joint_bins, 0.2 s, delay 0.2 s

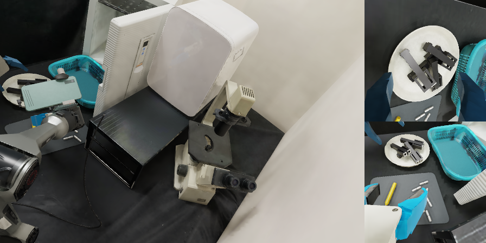R joints 26 83 -51 54 36 54, 304 8 95, 26 63 -73, 94 -35 3, 98. L joints -1 69 -52 -4 52 43, 310 249 93, 50 -2 -86, 86 5 50, 97. Camera -108 -560 879, 71 23 -67, 57 -75 35

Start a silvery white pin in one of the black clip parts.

128 127 129 128 127 129 142 126 129 126 128 140 96 140
